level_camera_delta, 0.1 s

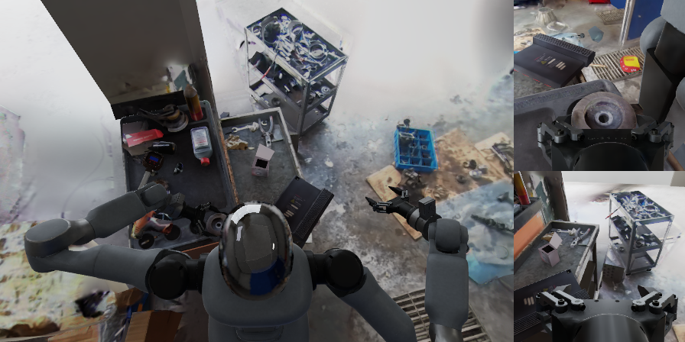R 444 1029 446, -35 59 73, 91 2 42, 102. L -162 1188 368, 76 63 -16, -14 -7 -99, 98. Camera 1198, -1 89 46, 100 1 0

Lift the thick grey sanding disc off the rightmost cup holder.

L500500500500500500486
